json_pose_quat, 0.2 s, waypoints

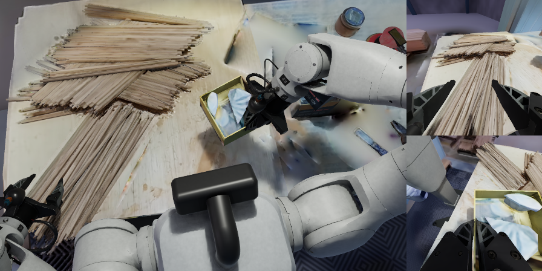R 253 -134 254, -18 49 -85, 96 29 -3, 2. L 250 413 164, 76 -28 -59, -34 -94 0, 82. Camera -2 29 1095, 29 -6 -95, -21 -98 0
{"right": {"position": [0.253, -0.134, 0.254], "rotation": [0.226, -0.577, -0.771, -0.149], "gripper": 0.002}, "left": {"position": [0.250, 0.413, 0.164], "rotation": [0.080, 0.879, -0.155, 0.444], "gripper": 0.082}}

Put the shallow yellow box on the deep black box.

{"right": {"position": [0.269, -0.180, 0.282], "rotation": [0.210, -0.631, -0.727, -0.168], "gripper": 0.000}}
